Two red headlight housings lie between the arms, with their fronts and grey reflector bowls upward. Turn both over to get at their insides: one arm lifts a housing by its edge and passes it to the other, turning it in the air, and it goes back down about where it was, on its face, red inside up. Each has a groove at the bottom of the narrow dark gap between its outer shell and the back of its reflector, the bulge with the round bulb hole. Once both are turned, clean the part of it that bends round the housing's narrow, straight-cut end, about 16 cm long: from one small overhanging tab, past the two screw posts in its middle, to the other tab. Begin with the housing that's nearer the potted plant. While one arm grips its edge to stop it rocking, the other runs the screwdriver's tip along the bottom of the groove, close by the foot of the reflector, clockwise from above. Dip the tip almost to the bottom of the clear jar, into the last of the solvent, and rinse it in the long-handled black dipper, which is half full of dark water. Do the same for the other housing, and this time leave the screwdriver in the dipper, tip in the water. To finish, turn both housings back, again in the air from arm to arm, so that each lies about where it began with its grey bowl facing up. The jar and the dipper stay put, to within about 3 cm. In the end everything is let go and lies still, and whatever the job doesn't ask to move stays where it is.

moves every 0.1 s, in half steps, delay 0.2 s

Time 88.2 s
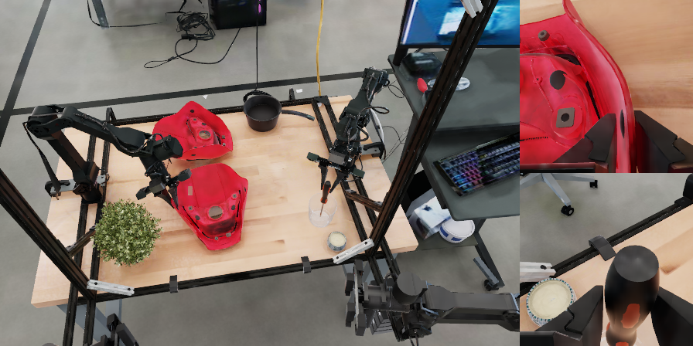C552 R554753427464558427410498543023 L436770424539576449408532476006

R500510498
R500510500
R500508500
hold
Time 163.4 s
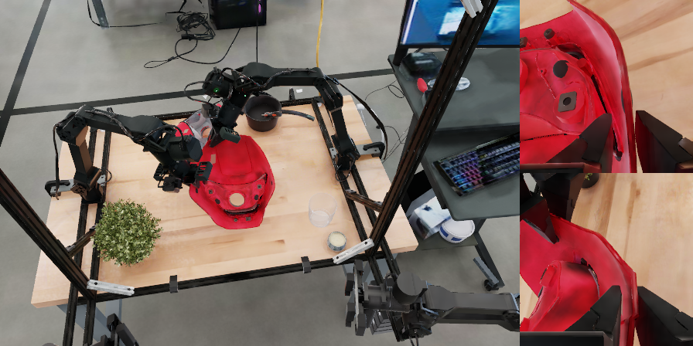C552 R466726449450579464469522592006 L456743424538593502411536527024

L477452498
L474448501
L475454498499500494500
L477462498498502488500
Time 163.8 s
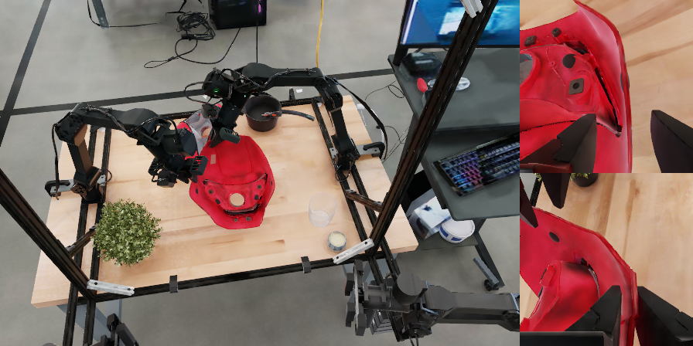C552 R466726449450579464469522592006 L452734424537593502411535528026

L479466494497502484500
L480466491497502484500
L487480494499502492500
L496496499
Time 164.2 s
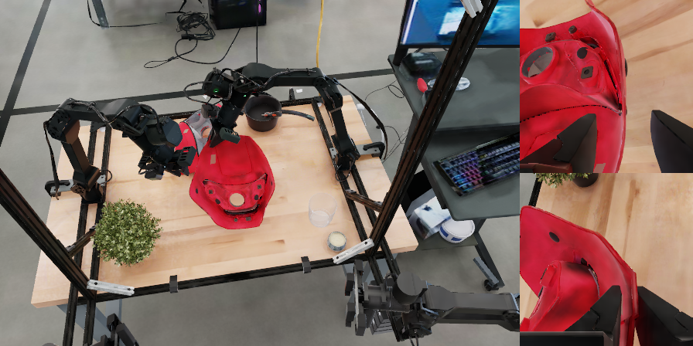C552 R466726449450579464469522592006 L448726423547588500415545528026

L500504500
L500504498
hold
L500504500
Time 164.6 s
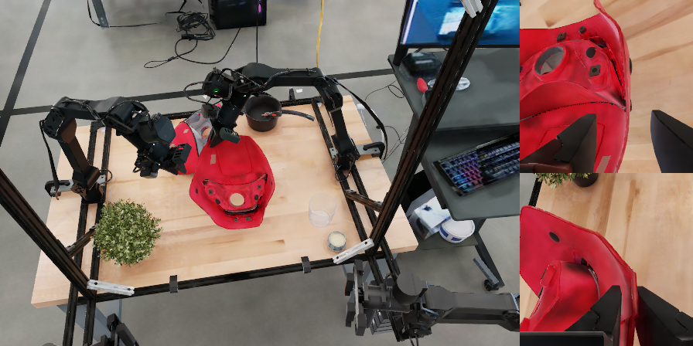C552 R466726449450579464469522592006 L447725422547588500416546528026

L500504500
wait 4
R503498495504496501495
R504496489509494504495
R507492482516490507495
R509492480520488511495
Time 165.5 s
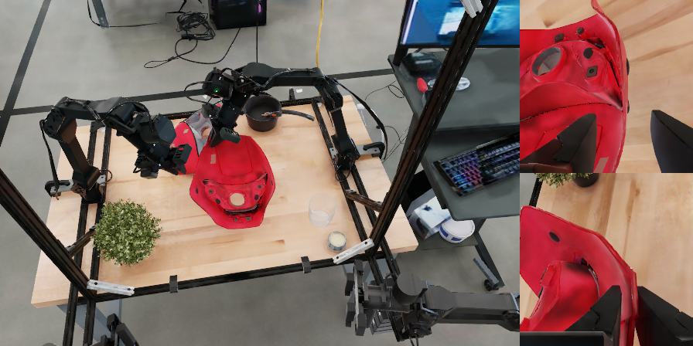C552 R467725448449579465466519592006 L447725422547588500416545528026

R510486476525486514495
R513486471527484515495
R515484471531482515495
R513488471531482517495
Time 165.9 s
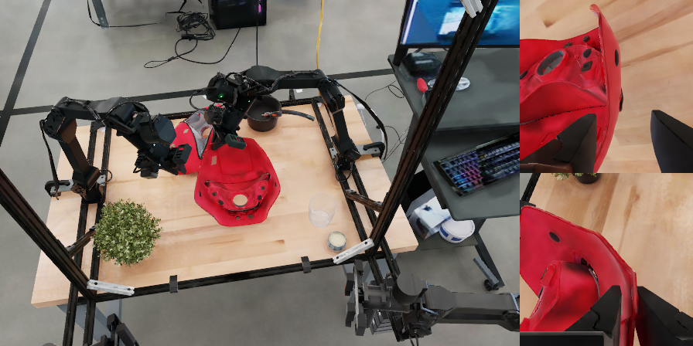C552 R469723443446579472456501590006 L447725422547588500416545528026

R513486471532482519495
R513490473531484517495
R511490474531484517495
R511494472532484519495
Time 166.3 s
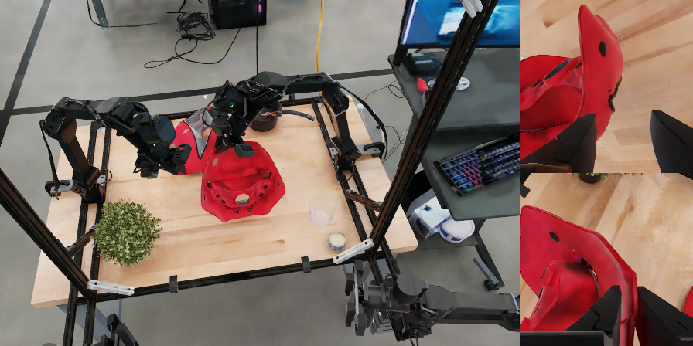C552 R472721437440578481445477581006 L447725422547588500415545528026

R511498472532484521495
R509500472532484521495
R511506472532484521495
R511510472532486521495
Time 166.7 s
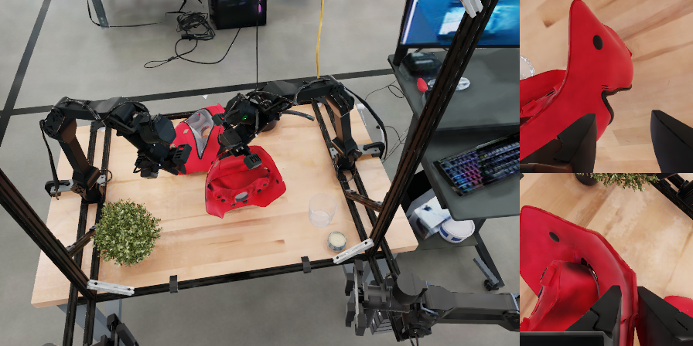C552 R474720431432572489440454566006 L447725423547588500415545528026

R511514472532486521495
R513518469532486521495
R513524469533486523495
R514528467531486523495
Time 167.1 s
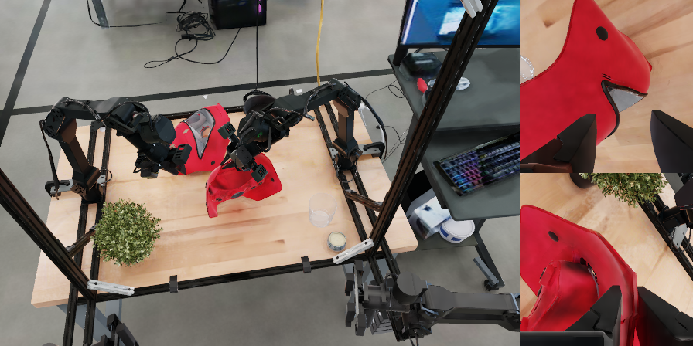C552 R477723425423564495442434547006 L447725423547588500415545528026

R514532467529484523495
R516536467529484523495
R519542468529484523495
R520542466529482523495
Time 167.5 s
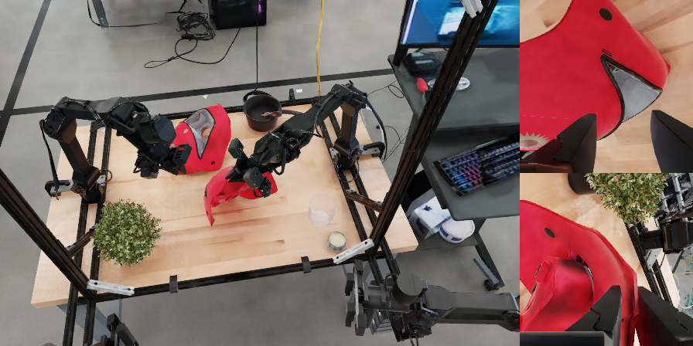C552 R480729418415552496449418525006 L447725423547588500415545528026

R519544468527480524495
R519542468527480524495
R519542470527480524495
R521540472525480524495
